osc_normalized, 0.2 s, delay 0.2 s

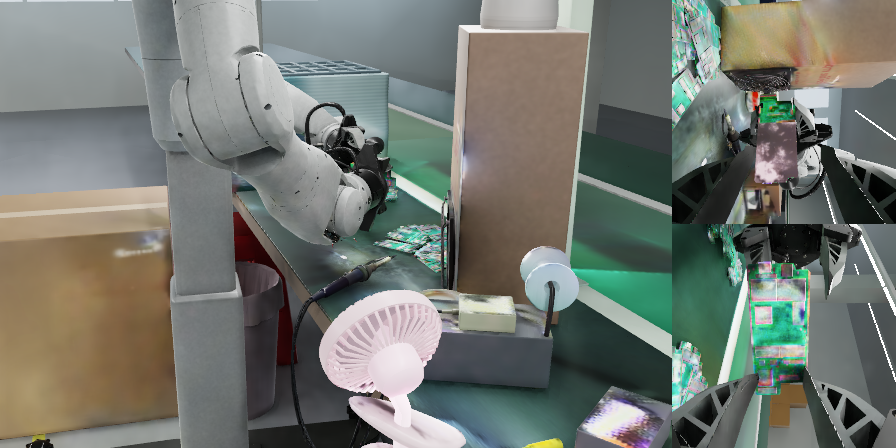R 312 40 128, 61 79 -5, 5 3 100, 38. L 288 113 137, 4 -100 -3, -4 -3 100, 56. Camera -35 -1157 450, 20 93 -31, 98 -21 0

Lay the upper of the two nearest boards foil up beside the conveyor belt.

[-0.006, 0.004, 0.010, 0.024, -0.021, 0.006, 0.33, -0.008, -0.020, -0.006, -0.028, 0.022, -0.019, -0.33]
